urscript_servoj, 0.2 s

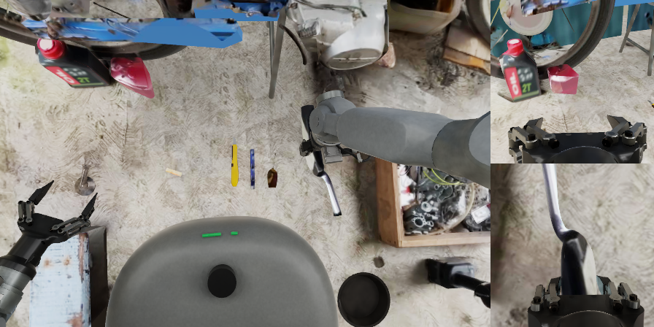R joints 15 69 -119 63 -33 29 -23, 396 -281 26, -14 -16 -98, -14 98 -14, 53. L joints 115 -64 -51 -115 -23 10 21, 298 328 240, 77 -24 -59, -29 -96 2, 97. Camera 305 0 894, 7 -8 -99, -1 -100 7
servoj([0.2671, 1.2096, -2.0771, 1.1029, -0.5755, 0.5074, -0.4087]) # right
rq_move(116) # right
servoj([2.0037, -1.1116, -0.8881, -2.0103, -0.3931, 0.1814, 0.3689]) # left
rq_move(0) # left

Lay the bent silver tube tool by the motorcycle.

servoj([0.3013, 1.1751, -2.0607, 1.1436, -0.4848, 0.4957, -0.4641]) # right
rq_move(225) # right
